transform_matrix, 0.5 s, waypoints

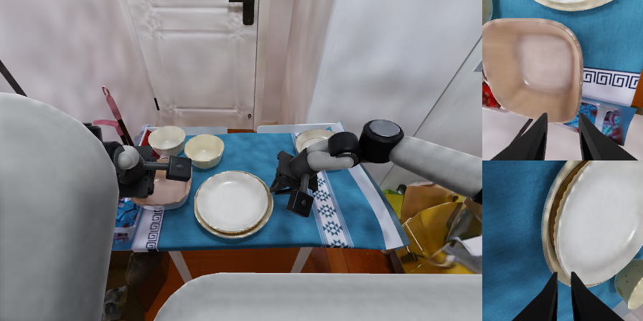R 416 -22 79, 7 49 -87, 13 86 49, 12. L 382 265 132, 31 2 -95, -95 -5 -31, 27. Base. Camera 63 60 547, 69 0 -72, 1 -100 0
right matrix: -0.989 0.127 0.074 0.416 0.147 0.861 0.486 -0.022 -0.002 0.492 -0.871 0.079; gripper: 0.012
left matrix: 0.049 -0.948 0.314 0.382 -0.999 -0.046 0.017 0.265 -0.001 -0.314 -0.949 0.132; gripper: 0.027
base: 0.000 0.000 0.000

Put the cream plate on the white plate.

right matrix: -0.748 0.570 0.340 0.470 0.663 0.658 0.357 -0.108 -0.020 0.493 -0.870 0.095; gripper: 0.021
left matrix: 0.050 -0.948 0.314 0.382 -0.999 -0.047 0.016 0.265 -0.001 -0.315 -0.949 0.132; gripper: 0.028
